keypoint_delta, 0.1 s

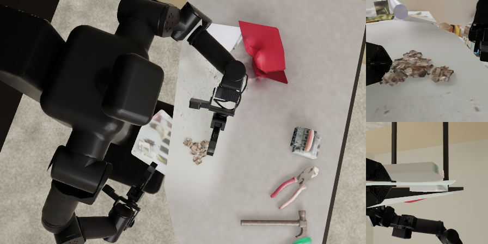R -122 1424 87, 53 2 84, 1 -100 2, 5. L 110 1365 138, -21 52 -83, 14 86 50, 0. Camera 1364, 0 98 19, 100 0 0

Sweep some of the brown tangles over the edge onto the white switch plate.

R500500500500495500500505499 L483503506499502501499502501
